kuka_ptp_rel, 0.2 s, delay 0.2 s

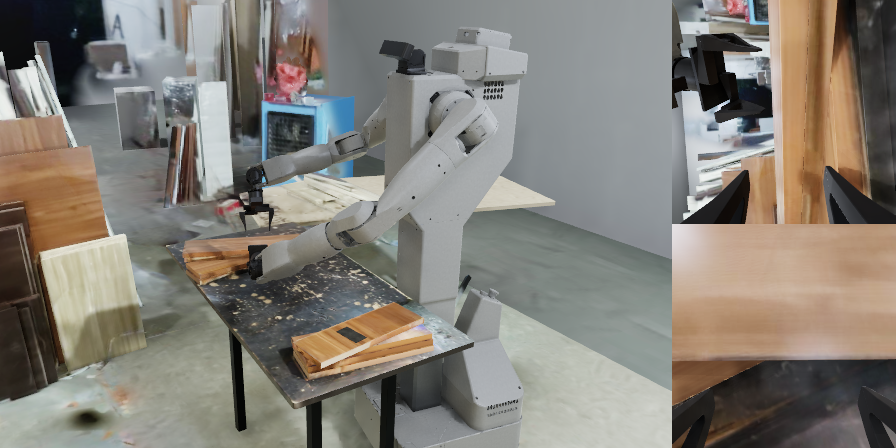R joints -4 -58 14 80 -2 -2 74, 503 -471 92, 9 52 -85, 98 -19 -1, 89. L joints 50 3 -90 -40 -65 -45 -40, 549 -271 72, -19 -97 -13, 3 13 -99, 45. Camera 965 1701 912, -32 -88 -34, -94 34 0

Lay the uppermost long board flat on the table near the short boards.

R: PTP_REL {A1 -0.24, A2 0.68, A3 0.44, A4 0.20, A5 0.52, A6 -0.39, A7 -0.43}
L: PTP_REL {A1 -0.11, A2 -0.53, A3 -0.12, A4 0.66, A5 -0.19, A6 0.07, A7 -0.29}
L: GRIP(44.7)
